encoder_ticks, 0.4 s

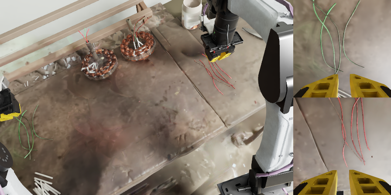R joints -6 116 100 -75 -1 -5, 381 -285 118, -1 1 -100, -2 -100 -1, 14. L joints 17 128 118 -81 0 11, 411 377 116, -1 0 -100, 11 -99 0, 13. Camera 1 3 714, 47 -5 -88, -30 -95 -10
1984,3364,3183,1195,2041,1997,14,2241,3500,3391,1127,2046,2169,13

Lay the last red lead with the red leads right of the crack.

1985,3362,3181,1195,2048,1998,14,2241,3500,3391,1127,2046,2169,14
